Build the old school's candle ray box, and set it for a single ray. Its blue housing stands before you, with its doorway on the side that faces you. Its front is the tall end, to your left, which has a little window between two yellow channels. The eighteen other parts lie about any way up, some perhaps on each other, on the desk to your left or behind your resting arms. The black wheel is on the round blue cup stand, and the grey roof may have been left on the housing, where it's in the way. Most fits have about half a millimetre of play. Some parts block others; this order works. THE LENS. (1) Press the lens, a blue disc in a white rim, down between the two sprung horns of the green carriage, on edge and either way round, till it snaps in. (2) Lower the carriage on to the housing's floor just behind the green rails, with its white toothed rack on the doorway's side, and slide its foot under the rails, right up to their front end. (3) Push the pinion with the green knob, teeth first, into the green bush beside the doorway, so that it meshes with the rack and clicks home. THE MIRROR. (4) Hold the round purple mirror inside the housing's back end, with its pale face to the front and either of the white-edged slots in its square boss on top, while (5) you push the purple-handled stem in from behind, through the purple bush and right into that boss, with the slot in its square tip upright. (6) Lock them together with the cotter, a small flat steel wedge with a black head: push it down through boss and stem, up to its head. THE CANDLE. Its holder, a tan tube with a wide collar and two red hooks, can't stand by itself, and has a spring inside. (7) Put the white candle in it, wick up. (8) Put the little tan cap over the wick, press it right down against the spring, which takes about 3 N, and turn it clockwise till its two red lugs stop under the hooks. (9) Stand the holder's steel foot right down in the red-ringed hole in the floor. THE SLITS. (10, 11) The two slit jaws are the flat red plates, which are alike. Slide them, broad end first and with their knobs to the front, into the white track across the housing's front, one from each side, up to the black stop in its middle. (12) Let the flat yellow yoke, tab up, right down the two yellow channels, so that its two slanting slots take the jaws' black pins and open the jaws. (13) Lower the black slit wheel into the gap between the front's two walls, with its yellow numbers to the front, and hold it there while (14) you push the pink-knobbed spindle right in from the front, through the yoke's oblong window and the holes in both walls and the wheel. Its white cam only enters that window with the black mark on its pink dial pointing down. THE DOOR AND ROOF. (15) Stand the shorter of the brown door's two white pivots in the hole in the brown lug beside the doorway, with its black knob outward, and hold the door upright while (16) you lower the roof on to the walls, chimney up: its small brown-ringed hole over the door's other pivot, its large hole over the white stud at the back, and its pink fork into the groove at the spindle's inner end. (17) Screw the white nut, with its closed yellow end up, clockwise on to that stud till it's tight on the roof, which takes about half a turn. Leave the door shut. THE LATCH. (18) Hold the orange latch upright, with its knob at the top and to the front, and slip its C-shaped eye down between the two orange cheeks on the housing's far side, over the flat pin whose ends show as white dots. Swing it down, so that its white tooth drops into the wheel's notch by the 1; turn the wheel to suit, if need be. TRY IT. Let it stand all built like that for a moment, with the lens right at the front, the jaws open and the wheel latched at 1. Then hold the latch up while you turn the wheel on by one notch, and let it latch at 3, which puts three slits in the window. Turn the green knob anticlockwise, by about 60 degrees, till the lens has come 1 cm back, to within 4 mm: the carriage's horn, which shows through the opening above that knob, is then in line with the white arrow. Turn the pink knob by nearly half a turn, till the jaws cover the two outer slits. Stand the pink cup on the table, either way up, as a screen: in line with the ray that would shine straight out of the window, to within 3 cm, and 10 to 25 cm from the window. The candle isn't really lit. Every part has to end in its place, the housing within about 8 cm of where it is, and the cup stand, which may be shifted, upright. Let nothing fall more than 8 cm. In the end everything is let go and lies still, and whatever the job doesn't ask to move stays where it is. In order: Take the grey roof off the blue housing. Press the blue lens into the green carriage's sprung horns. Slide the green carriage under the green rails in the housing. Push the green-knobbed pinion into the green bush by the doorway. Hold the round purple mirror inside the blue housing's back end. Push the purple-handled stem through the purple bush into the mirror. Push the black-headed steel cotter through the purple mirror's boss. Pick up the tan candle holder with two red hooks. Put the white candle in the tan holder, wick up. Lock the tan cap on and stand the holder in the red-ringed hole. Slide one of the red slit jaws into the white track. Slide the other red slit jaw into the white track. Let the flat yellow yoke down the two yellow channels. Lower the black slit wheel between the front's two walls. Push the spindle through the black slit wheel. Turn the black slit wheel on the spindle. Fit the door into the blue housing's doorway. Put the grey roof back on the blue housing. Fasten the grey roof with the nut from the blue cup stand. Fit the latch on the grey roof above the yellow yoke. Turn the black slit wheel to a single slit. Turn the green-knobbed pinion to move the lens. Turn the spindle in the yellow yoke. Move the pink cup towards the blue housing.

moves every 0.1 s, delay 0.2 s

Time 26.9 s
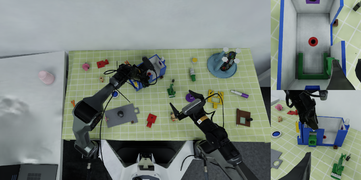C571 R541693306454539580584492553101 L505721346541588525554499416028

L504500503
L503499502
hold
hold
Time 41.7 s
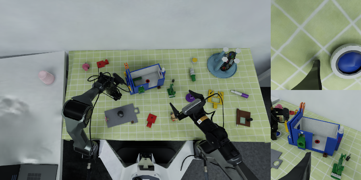C571 R541693306454539580584492553101 L452750330500600500573500431074

L501503500
L501503500
hold
hold
hold
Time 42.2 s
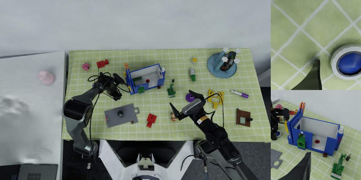C571 R541693306454539580584492553101 L452751330500600500572500431074

hold
L501502499
L501504500
L501504500
L501503500
L501503500
L501503500
L501503500
L501503500
L501503500
L501503500
L501503500
L501503500
L501503500
L501503499
L501503500
L502503499
L503503498
L502503498
L501503498
L501503498500500500466
L501503498500500500466
L501503496499500500481
L501503496498500500489
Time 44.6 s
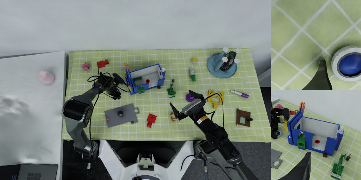C571 R541693306454539580584492553101 L452751330500600501572501431055

L501503496498500500489
L501503496499500500490
L501503496
L501503496
L501503496
L501503496
L501503496
L501503496
L501503496
L501503496
L501503496
L501503496
L501503496
L501503496
L501503496
R489496508495499502495 L500493496
R477491517490499503495 L500484495
R479492515491499503500 L500484495
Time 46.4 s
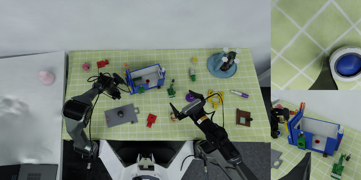C571 R541693307454540579584492553100 L452751331501600502573501431051

R475493514489499505477 L501475497
R470495514488498506477 L503466500502501498490
R465494516487498507490 L504460503503502497490
R461493512487498509477 L508456504507503493490
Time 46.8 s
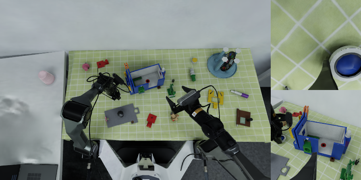C571 R534689312451545574584501555080 L452748328501600499573499431051

R458494509486498510477 L510455503510504490490
R460495506487498510489 L511457502511504489490
R460495504487499510477 L510462499511504488490
R458494502486499510477 L510466498512505488490
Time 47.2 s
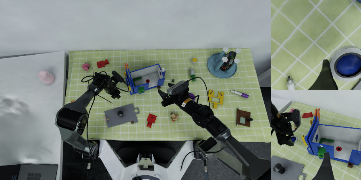C571 R521688317445551566582517555053 L456737328509599505570497429051

R458495502486499510489 L510468499513505488490
R458496501486498509493 L511467502514504488490
R457498500486498508494 L511466502514504488490
R457498498485498508500 L511467502514504488490
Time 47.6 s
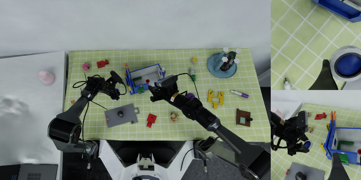C571 R507686319438553558578533553029 L459729326523597513566495425051

R456500496485498508500 L511466501514504488490
R456501495485498507500 L512466501514504487490
R458502495486498506500 L511466501514504488490
R473502496490499504500 L514463500516505486490
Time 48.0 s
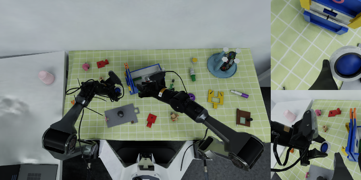C571 R492685320432555548573548548025 L463721325536590523562495422051

R487501496495499502500 L516459499517506484490
R496501497 L511467500514504488490
R498500498 L510468500513504489490
R499500498 L509468500513503489490
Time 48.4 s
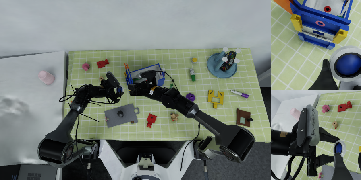C571 R484686319429556543571555544025 L468713324552580532557496418051

R499501498 L509468500513504489490
L506474500510503493490
L505476500509502494490
L504478499509502494490
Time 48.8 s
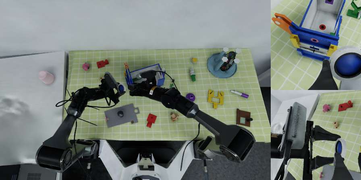C571 R484685319429556542570556544025 L471706324561569538554498416051

L504478499509502494490
L504478499508502495490
L504478499508502495490
L503479499508501495490
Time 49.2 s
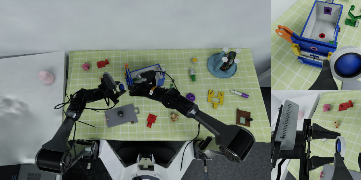C571 R484686319429556542570556544025 L472702324566563542553500415051

L503480499508501495490
L503482500506501496490
L502484500505501498490
L501486500504501499490
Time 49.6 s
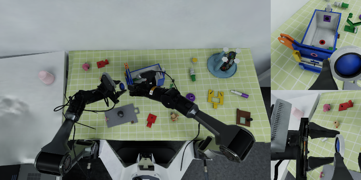C571 R484686319429556542570556544025 L473699324569558544553502415051

L500487499504501499490
L500487499504501499490
L501487500504501499490
L501488499503501499490
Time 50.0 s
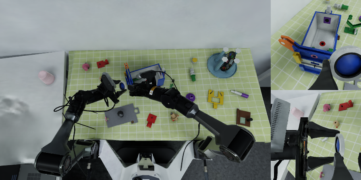C571 R484686319429556542570556544025 L473699324569557545553503415051

L501490499
L501492500
L501494500
L501497500
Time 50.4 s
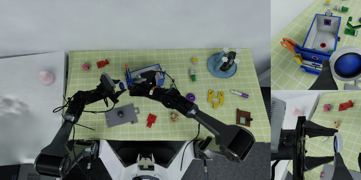C571 R484686319429556542570556544025 L473697324569556546553504415051

hold
hold
hold
R492503504
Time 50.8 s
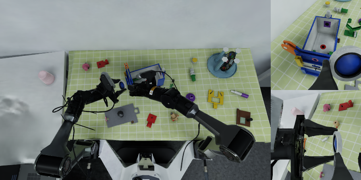C571 R484686319429556542570556544025 L473696324570555546552505415051

R486506506501499500500
R484507508
R488502507
R490500508502500502500
R491499507502500502500
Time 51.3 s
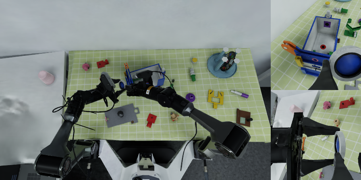C571 R480689320429558540570555545025 L473696324570555546552505415051

R491499507
R492499507
R493498506
R493499506
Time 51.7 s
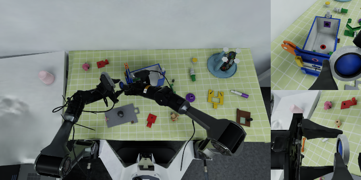C571 R477691321429558540570555546025 L473696324570555546552505415051

R493499506
R495498505
R497496504
R498495503
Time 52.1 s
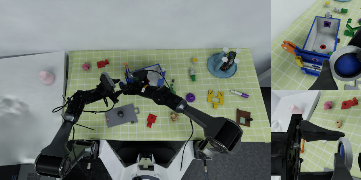C571 R476692323429558540570555546025 L473696324570555546552505415051

R499495503
R499495503
R499495503
R499496503
R499497502
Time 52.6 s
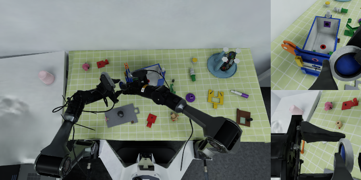C571 R475692323428557540570555546025 L473696324570555546552505415051

hold
hold
hold
hold
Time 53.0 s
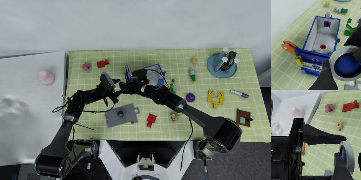C571 R475691324428556541569555546025 L473696324570555546552505415051

R501499499
R502497499
R503496499
R503495499
R503495499
R503496498
R503497498500500500475
R503497498500500500475
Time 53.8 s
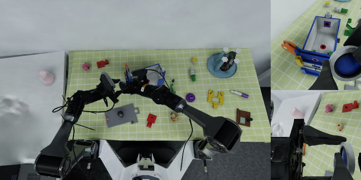C571 R475691324428556541569556546025 L473696324570555546552505415051

R503497498500500500490
R502497498500500500493
R502498498500500500493
R502498498500500500493
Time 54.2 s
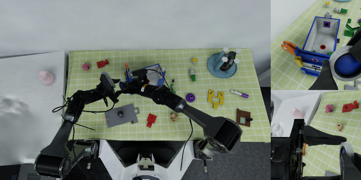C571 R475691324428556541569556545007 L473696324570555546552505415051

R501499499
L499502501
L499502501
L499502500
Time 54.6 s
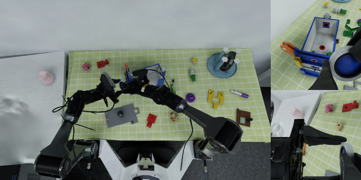C571 R475690323428556541570556545007 L474695324571554545552504414051

L499502500
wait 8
L500501500
L500500500
L500500500500500500514
L500500500500500500514
L501499500500500500509
R499503501 L503498499
R499503501 L503497499
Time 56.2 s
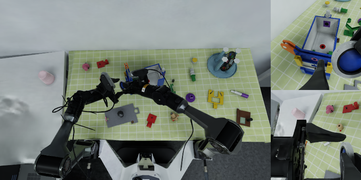C571 R476689323428555541569555547007 L473696324570555546552505415064

R499503501 L502497499
R499503501 L499495498
R499503500 L497494497
R499503500 L492490494
R500502501 L489486490
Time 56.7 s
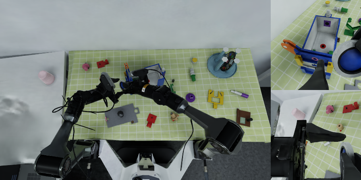C571 R476689323428555541569556546007 L473696324569555546553505415064

L486483486
L484480484
L490485488
L496490492
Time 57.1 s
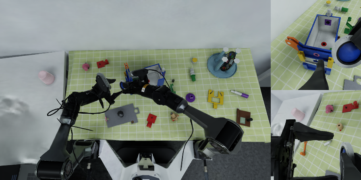C571 R475690323428556541569556545008 L468693322569555547553505415064

L500494496
L501495497
L501495498
L501495498
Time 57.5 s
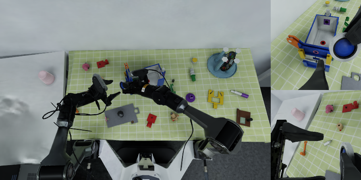C571 R475690323428556541569556545008 L466691320569555546553505415064

L501496498
L501497499
hold
hold
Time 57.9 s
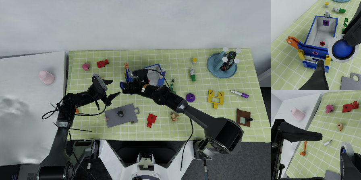C571 R475690323428556541569556545008 L466690319570555546552505415064

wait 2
R514506502499501495493
R528511505497502490493
R527510505497502491493
R534510506497504490493
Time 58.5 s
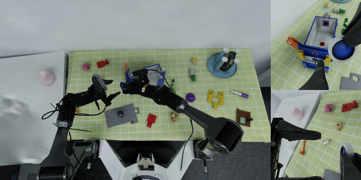C571 R477691323429558541571554546008 L466690319570555546552505415064

R538511506497504488493
R543514508497506487493
R546515508497506486493
R547515508497507486493
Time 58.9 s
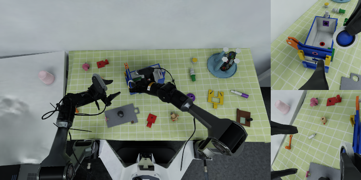C571 R487694325438567541578546542008 L466690319570555546552505415064

R547514507496507486493
R547513507496507486493
R548513506496507485493
R547513506497507486493
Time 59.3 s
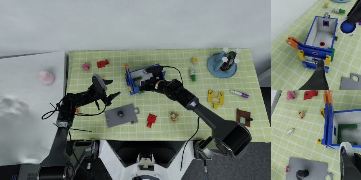C571 R501699328452578542587534535008 L466690319570555546552505415064

R548513505497507486493
R548513505496507486493
R547512505496507486493
R547514505496506486493
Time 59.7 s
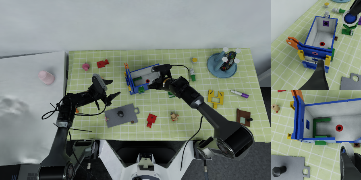C571 R516703330468585541593521529008 L466690319570555546552505415064

R547515505497506486493
R545515504497506486493
R537519502497505488493
R529522501497504491493
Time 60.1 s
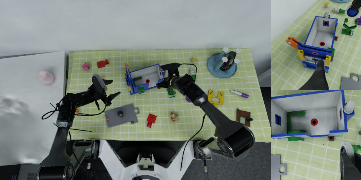C571 R530707332484590539597508523008 L466690319570555546552505415064

R523523500497504494493
R516518501498503496493
R510515501500502498493
R506514501
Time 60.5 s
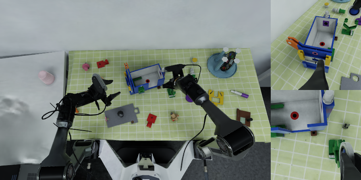C571 R538713332494593537598499520008 L466690319570555546552505415064

R505514501
R505513501
R504513500
R504513500
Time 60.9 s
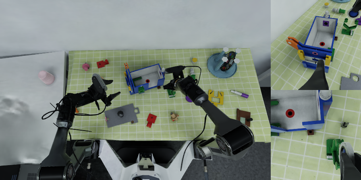C571 R540716332495593537598498520008 L466690319570555546552505415064

R504512500
R504510500
R503507501
R504505501
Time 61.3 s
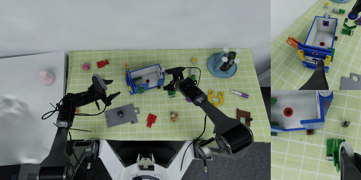C571 R540719332495593537598498520008 L466690319570555546552505415064

R504504500
R504504500
R504504500
R503503500
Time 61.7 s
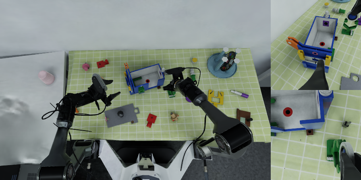C571 R540720332495593537598498520008 L466690319570555546552505415064

R502502500
hold
hold
hold
